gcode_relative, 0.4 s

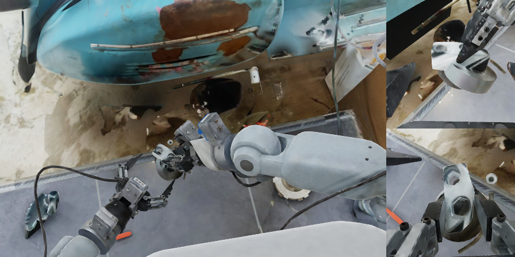R 378 45 143, 25 57 -78, 64 -70 -31, 33. L 354 74 157, 67 -61 -42, -71 -70 -9, 98. Camera 100 29 1191, 31 -5 -95, -15 -99 0

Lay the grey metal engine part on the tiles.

T1 G91 G1 X0.0 Y0.0 Z0.0 A0.0 B0.0 C0.0 S0.0
T2 G91 G1 X13.0 Y-10.9 Z-8.3 A0.0 B0.0 C0.0 S99.1
